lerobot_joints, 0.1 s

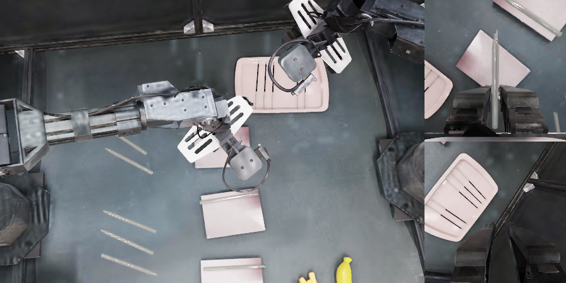R joints -38 -15 22 1 52 -81, 244 -168 218, 30 40 -87, 67 56 49, 9. L joints 10 24 -11 6 72 62, 99 -12 117, 10 -8 -99, -56 82 -12, 7. Camera -184 14 937, 32 -2 -95, -10 -100 -1
{"right_j1.pos": -38.3, "right_j2.pos": -14.6, "right_j3.pos": 22.2, "right_j4.pos": 1.0, "right_j5.pos": 51.7, "right_j6.pos": -81.4, "right_grip.pos": 15, "left_j1.pos": 10.1, "left_j2.pos": 23.8, "left_j3.pos": -11.5, "left_j4.pos": 5.7, "left_j5.pos": 71.6, "left_j6.pos": 62.4, "left_grip.pos": 12}

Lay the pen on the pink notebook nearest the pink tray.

{"right_j1.pos": -38.9, "right_j2.pos": -10.5, "right_j3.pos": 18.7, "right_j4.pos": 1.2, "right_j5.pos": 55.9, "right_j6.pos": -71.1, "right_grip.pos": 15, "left_j1.pos": 13.2, "left_j2.pos": 29.8, "left_j3.pos": -18.5, "left_j4.pos": 1.6, "left_j5.pos": 77.0, "left_j6.pos": 57.1, "left_grip.pos": 0}
